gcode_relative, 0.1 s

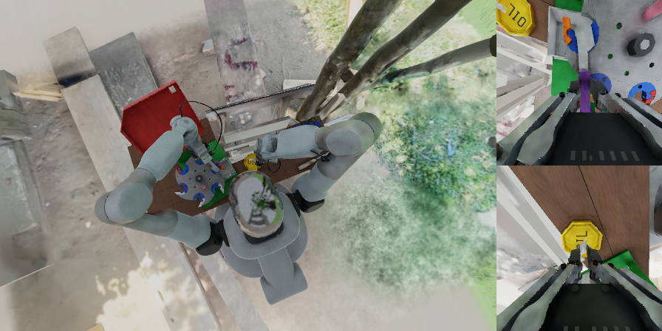R 252 -106 490, 8 14 -99, -87 49 0, 11. L 348 131 551, -16 -4 -99, -31 95 1, 19. Camera 51 23 1626, 17 -7 -98, -37 -93 0

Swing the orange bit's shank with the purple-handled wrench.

T1 G91 G1 X0.0 Y0.0 Z0.0 A0.0 B0.0 C0.0 S0.0
T2 G91 G1 X0.9 Y-2.3 Z0.0 A0.0 B-0.1 C-2.0 S0.0
